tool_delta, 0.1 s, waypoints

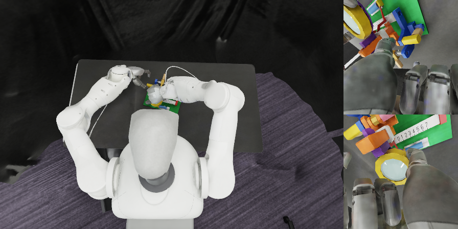R -73 1123 448, -4 92 39, 99 -2 14, 71, tips -49 -59 201, -46 -144 198, -17 -77 100, 3 -78 93, 23 -84 83. L -137 1128 553, 34 93 -15, 9 13 99, 65, tips -52 59 201, -51 135 201, -20 75 101, 1 77 96, 18 80 85. Camera 1240, 1 95 30, 100 -1 0

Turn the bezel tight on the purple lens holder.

R500500500496500512495 L500500500500500501503t500500500i500499500r500500500l500500500
